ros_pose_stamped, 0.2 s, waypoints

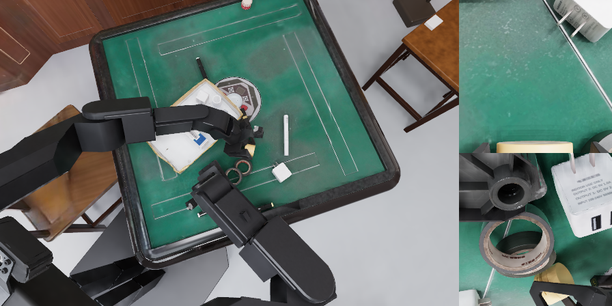R 391 -107 93, 46 4 -89, 28 94 19, 78. L 527 -109 31, 14 -64 -75, -90 -40 18, 54. Camera 292 -211 926, 20 16 -97, 60 -80 -1
right_pose: {position: {x: 0.3913, y: -0.1068, z: 0.0929}, orientation: {x: 0.163, y: 0.957, z: 0.061, w: 0.231}}
right_gripper: {position: 0.0779}
left_pose: {position: {x: 0.5269, y: -0.1089, z: 0.0309}, orientation: {x: 0.802, y: -0.482, z: 0.242, w: 0.255}}
left_gripper: {position: 0.0537}

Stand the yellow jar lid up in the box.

right_pose: {position: {x: 0.3912, y: -0.1067, z: 0.0927}, orientation: {x: 0.163, y: 0.957, z: 0.061, w: 0.231}}
right_gripper: {position: 0.0789}
left_pose: {position: {x: 0.5278, y: -0.1096, z: 0.0293}, orientation: {x: 0.802, y: -0.483, z: 0.246, w: 0.252}}
left_gripper: {position: 0.0545}
